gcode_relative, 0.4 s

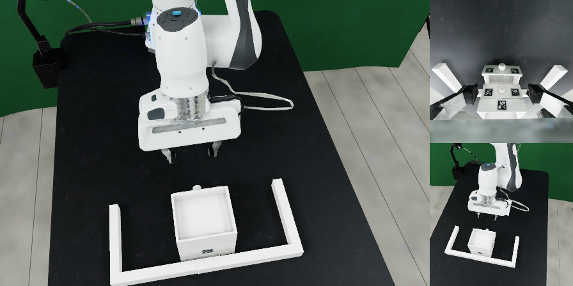R 443 -22 122, 34 -1 -94, 1 100 -1, 71. Camera 853 -56 776, -54 11 -83, 19 98 0

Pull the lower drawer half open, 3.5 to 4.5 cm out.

G91 G1 X-0.2 Y0.3 Z1.1 A0.0 B0.0 C0.0 S72.1
